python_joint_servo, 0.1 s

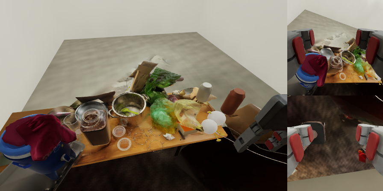R joints -34 72 -116 116 72 -148 -113, 331 -438 418, -3 -2 -100, 0 -100 2, 106. L joints 7 -43 -58 -117 54 -62 158, 341 490 710, 94 -1 -35, 11 -94 33, 105. Torso joints 441. Base. Head 0 43. Camera 78 0 932, 73 0 -69, 0 -100 1
right.servo_j([-0.597, 1.249, -2.017, 2.020, 1.252, -2.584, -1.973])
right.gripper.move(0.106)
left.servo_j([0.130, -0.756, -1.017, -2.047, 0.935, -1.079, 2.752])
left.gripper.move(0.105)
torso.move(0.441)
base.move(0.000, 0.000, 0.000)
head.move(0.000, 0.749)

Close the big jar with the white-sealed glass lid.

left.gripper.move(0.106)
base.move(0.010, -0.002, -0.007)
